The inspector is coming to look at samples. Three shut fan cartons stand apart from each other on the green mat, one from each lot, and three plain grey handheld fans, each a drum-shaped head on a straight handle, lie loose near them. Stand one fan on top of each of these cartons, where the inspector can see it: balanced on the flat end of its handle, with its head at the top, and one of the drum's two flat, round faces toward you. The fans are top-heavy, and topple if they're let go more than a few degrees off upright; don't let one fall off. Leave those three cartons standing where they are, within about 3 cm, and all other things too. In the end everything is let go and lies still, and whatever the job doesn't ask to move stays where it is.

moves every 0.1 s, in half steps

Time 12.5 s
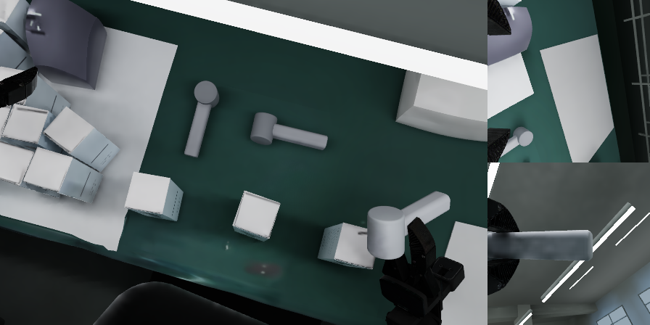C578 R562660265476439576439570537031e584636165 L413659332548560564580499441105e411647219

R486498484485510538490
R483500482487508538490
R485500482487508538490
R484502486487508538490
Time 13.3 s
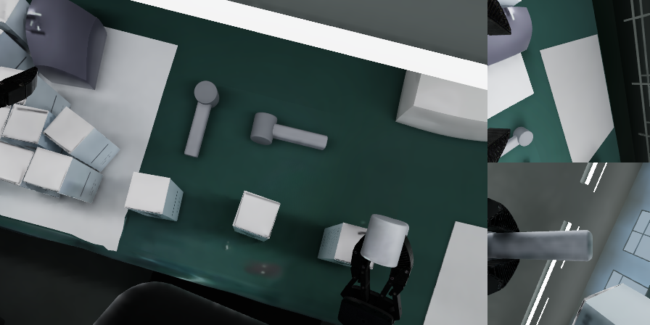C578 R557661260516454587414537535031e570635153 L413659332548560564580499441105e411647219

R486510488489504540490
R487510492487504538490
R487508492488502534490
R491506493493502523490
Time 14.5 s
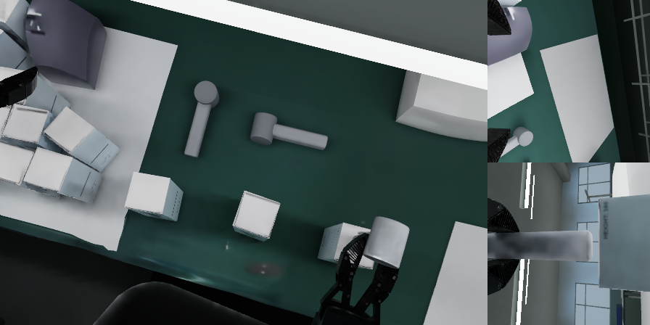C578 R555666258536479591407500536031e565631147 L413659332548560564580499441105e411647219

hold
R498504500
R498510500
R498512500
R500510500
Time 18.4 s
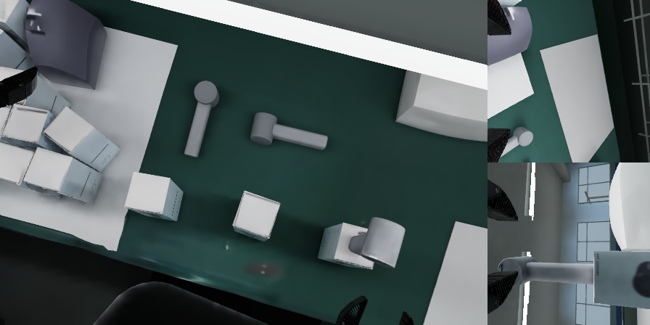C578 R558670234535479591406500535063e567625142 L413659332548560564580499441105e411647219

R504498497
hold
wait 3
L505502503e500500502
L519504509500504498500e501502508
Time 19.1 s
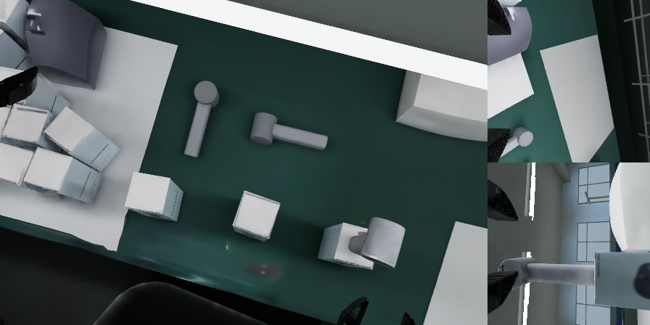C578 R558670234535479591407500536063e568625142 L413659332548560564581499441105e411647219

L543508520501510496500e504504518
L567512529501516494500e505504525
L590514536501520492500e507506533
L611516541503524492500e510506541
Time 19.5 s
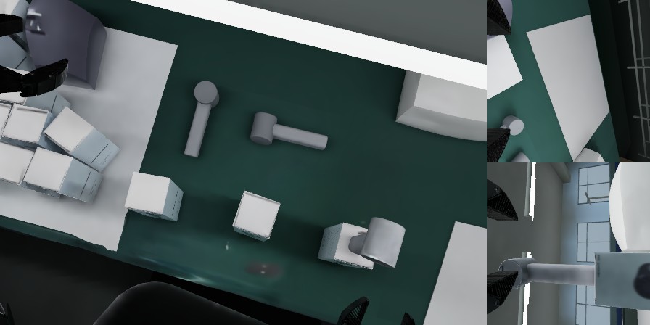C578 R558670233535479591407500536063e568625142 L428662338558557559573496432105e412648225

L629516541503528492500e512506547
L647518539503532490500e513504553
L660518533503534492500e514502557
L671520523503536494500e516500560
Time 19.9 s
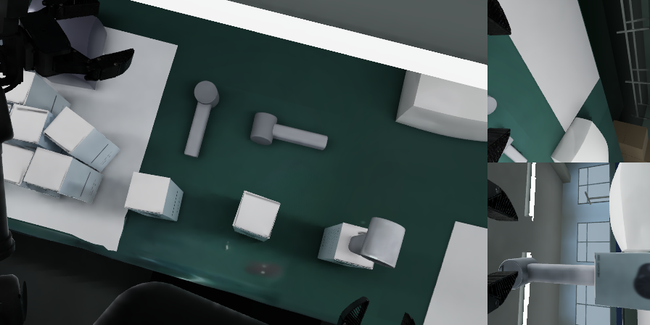C578 R558670233535479591407500536063e568625142 L457666345572552546556494418105e415648235

L679518512503538494500e519498562
L682522499501540496500e519494566
L678526486502540498500e519490566
L670532475502540500500e519488564
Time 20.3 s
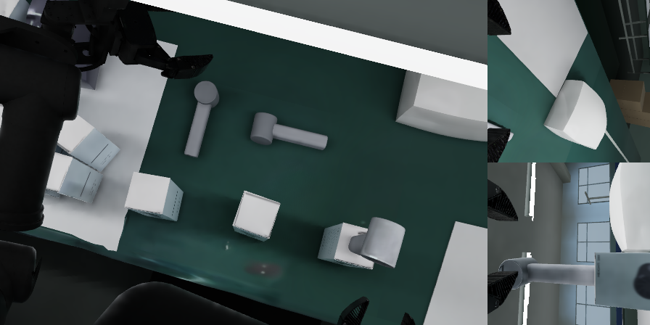C578 R558670233535479591407500536063e568625142 L492670344584548525532494405105e419647247

L658540462501538504500e517484564
L643548452501536508500e517482562
L624556445501536510500e516480558
L603566442502534512500e516478556
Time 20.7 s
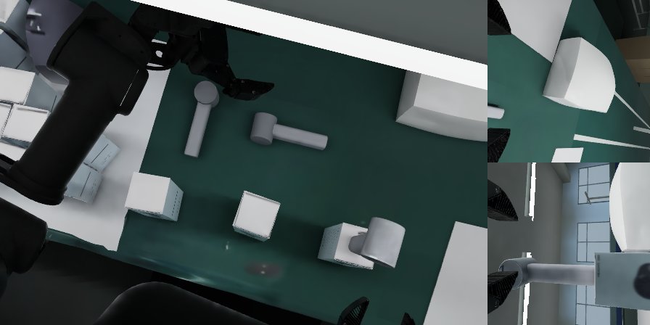C578 R558670233535479591407500536063e568625142 L520680335585552504508496400105e422644259

L581576443502530516500e513476553
L559582445502526518500e511474549
L536584453502522518500e508474545
L513586460503520520500e506474542
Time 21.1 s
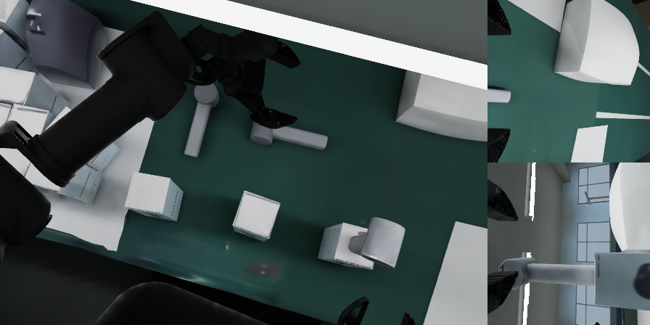C578 R558670233535479591407500536063e568625142 L531696324579561491491497400105e424639268

L496588468505516522500e505474540
L483582480505514522500e503474536
L470578486505512520500e502476532
L461568497506508517500e500478528
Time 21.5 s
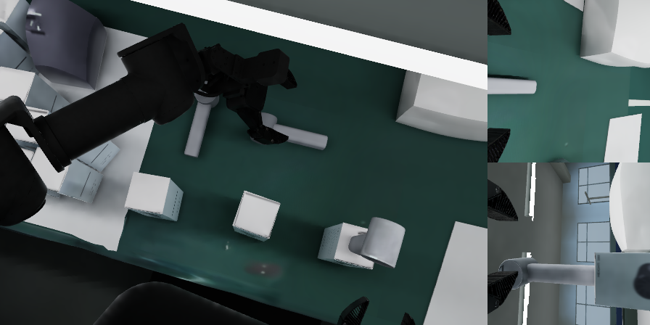C578 R558670233535479591407500536063e568625142 L528711320569571487483499402105e425634275

L458562502504506518500e499480522
L460550505504506516500e501482520
L465538507506504511500e500486516
L471528508503502510500e497490510
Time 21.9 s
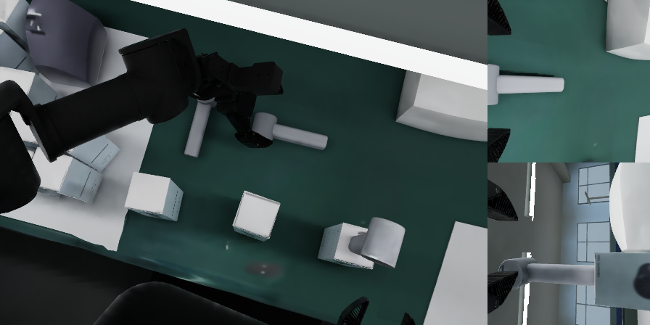C578 R558670233535479591407500536063e568625142 L522720321562577487480500402105e425631278

L480518505501502506500e501494506
L492506503e501496504
hold
hold
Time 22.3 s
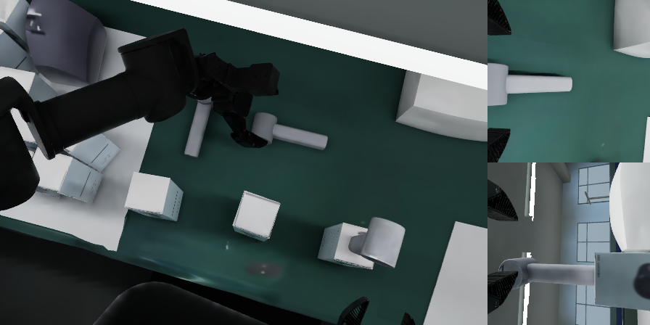C578 R558670233535479591407500536063e568625142 L519722321560579487479500402105e425630279

hold
hold
L508510499500500500460
L514520496500500500460
L519524493500500500462
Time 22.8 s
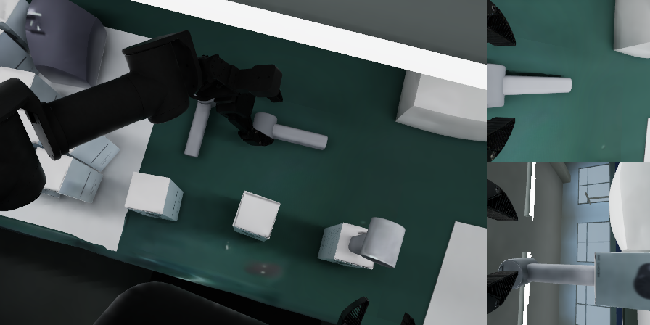C578 R558670233535479591407500536063e568625142 L520724322560579487479500402086e427631279

L515524492500500500477
L513524492500500500493
L513524494
L513522494
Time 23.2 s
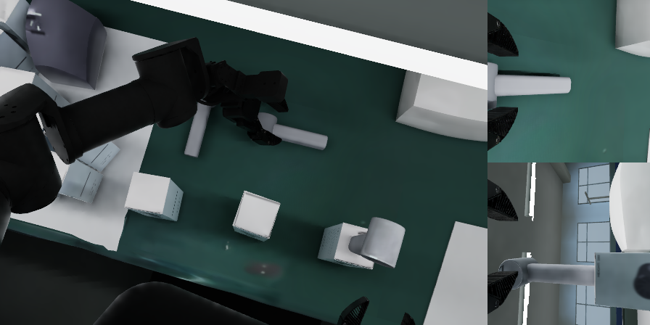C578 R558670233535479591407500536063e568625142 L523728321560579487479500402064e432632279

L513518494
L511518494
L511516494
L509516495
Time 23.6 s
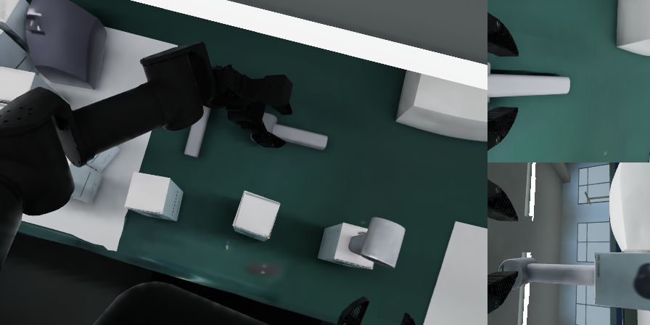C578 R558670233535479591407500536063e568625142 L526731320560579487479500402064e436633278

L507514495
L507512495
L504510497
L505508495500500500487
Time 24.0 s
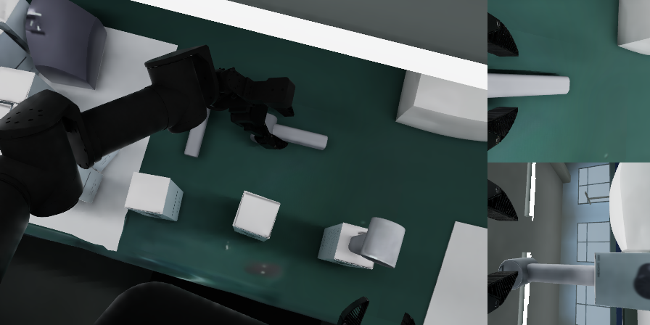C578 R558670233535479591407500536063e568625142 L527733320560579487479500402064e439634278

L505510495500500500487
L507510495500500500490
L505510495
L506510497
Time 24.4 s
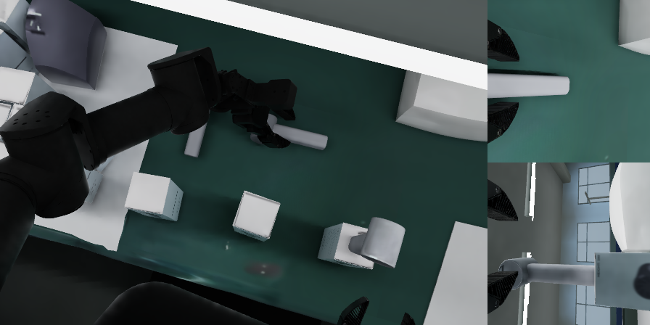C578 R558670233535479591407500536063e568625142 L528734320560579487479500402051e441634277

L507510495
L507510495
L506510497
L506510497
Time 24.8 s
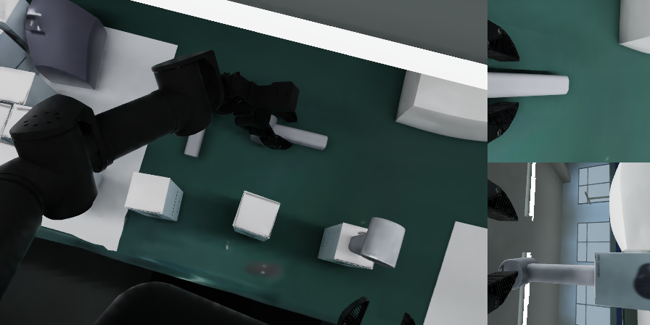C578 R558670233535479591407500536063e568625142 L529736319560579487479500402051e444635277

L506510497
L506506497
L502502500500500500460
L502500500500500500460
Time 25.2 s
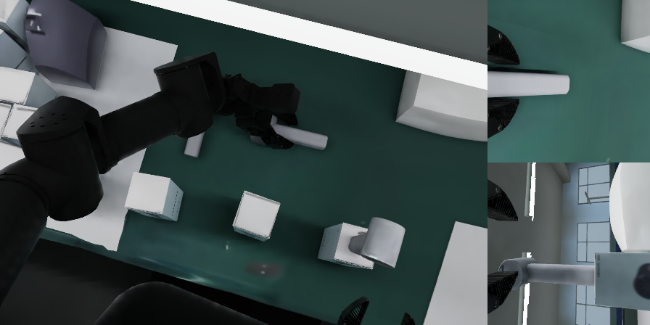C578 R558670233535479591407500536063e568625142 L530737319560579487479500402037e445635276

L502500500500500500460
L502500500500500500470
L502500500500500500470
L502500500500500500470
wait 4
L498492500497496496490
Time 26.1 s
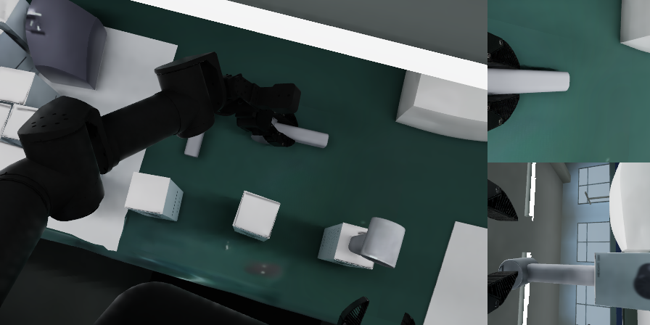C578 R559670233535479591407500536063e568625142 L530737319561578487480499402031e445635276

L498482498493490491490
L494474497490486487490
L491472495488484487490
L491472495488484487490
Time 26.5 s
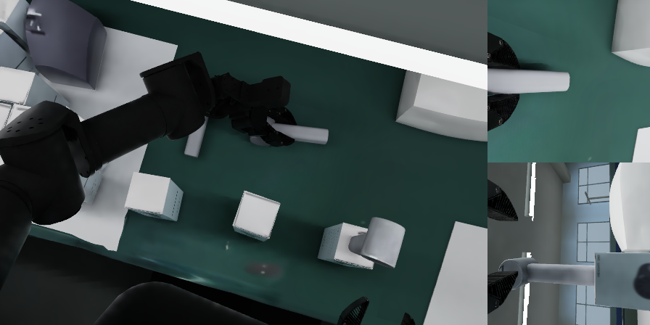C578 R559670233535479591407500536063e568625142 L529732318568573488489494401031e438636275

L495478497493490491490
L493480495493492493490
L493474493491488491490
L487472494489486491490
